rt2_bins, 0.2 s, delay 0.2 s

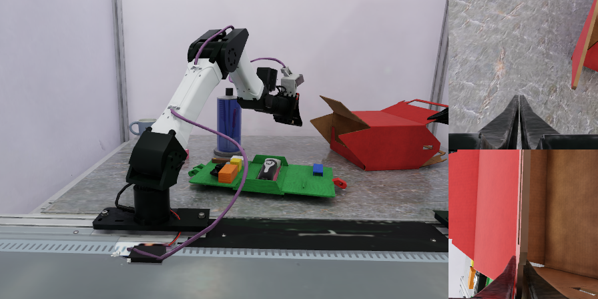R 388 -382 140, 70 68 -22, 8 -38 -92, 2. L 556 -49 94, 58 -78 -23, -80 -60 0, 0. Camera -551 157 300, 96 4 -26, 4 -100 0

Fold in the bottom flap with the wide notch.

0 128 128 128 128 128 128 255 130 117 126 128 128 127 255
